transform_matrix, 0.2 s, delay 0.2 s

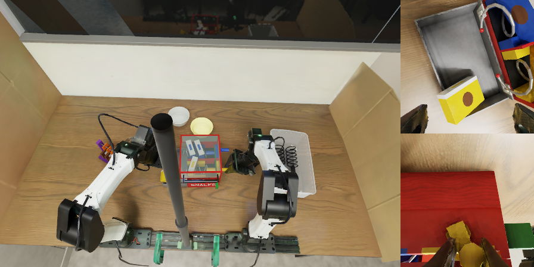R 280 -159 111, -6 58 -81, -100 -5 4, 21. L 288 119 163, 31 -35 -89, -28 -92 26, 69. Camera -112 -36 1008, 54 0 -84, 3 -100 2
right matrix: 0.021 -0.998 -0.063 0.280 -0.810 -0.054 0.584 -0.159 -0.586 0.038 -0.810 0.111; gripper: 0.021
left matrix: 0.909 -0.280 0.309 0.288 -0.166 -0.923 -0.346 0.119 0.382 0.263 -0.886 0.163; gripper: 0.069

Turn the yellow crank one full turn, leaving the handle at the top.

right matrix: 0.052 -0.998 -0.031 0.291 -0.815 -0.061 0.576 -0.160 -0.577 -0.005 -0.817 0.118; gripper: 0.020
left gripper: 0.070
